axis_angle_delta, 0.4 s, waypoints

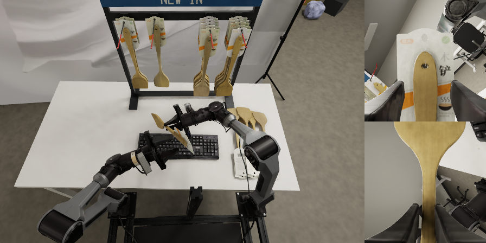R 285 84 249, -15 93 -34, -52 -37 -77, 15. L 150 55 355, 26 -93 24, -53 -35 -77, 50. Camera -146 24 1016, 51 0 -86, 0 -100 0

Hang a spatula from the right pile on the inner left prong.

right position: 0.0 0.0 0.0; rotation: -0.49 0.87 0.00 0.1; gripper: 0.0
left position: 1.2 -2.1 0.6; rotation: -0.68 -0.47 -0.57 1.7; gripper: 5.0
